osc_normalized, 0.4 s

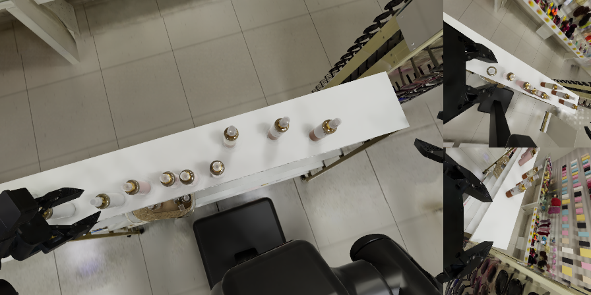R 261 -552 122, 71 39 -58, 47 -88 -2, 103. L 308 337 199, 20 -42 -88, -90 -43 0, 61. Camera 242 31 794, 17 -5 -98, -29 -96 0

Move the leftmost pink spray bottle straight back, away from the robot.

[0.000, 0.000, 0.000, 0.000, 0.000, 0.000, -1.00, 0.041, -0.185, -0.054, 0.073, 0.034, -0.108, -0.19]
